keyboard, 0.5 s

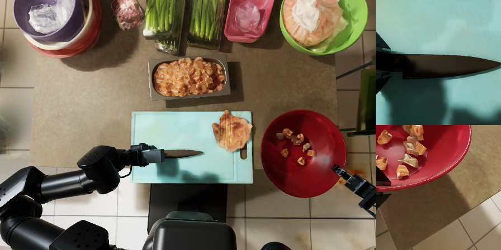R 559 820 -101, -20 85 49, 82 41 -39, 5. L -150 903 -46, 38 93 2, 3 0 -100, 27. Camera 930, -1 100 8, 100 1 0

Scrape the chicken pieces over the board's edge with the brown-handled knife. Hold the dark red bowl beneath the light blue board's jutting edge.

R> d10 f8 w49 e4 x5 L> x27
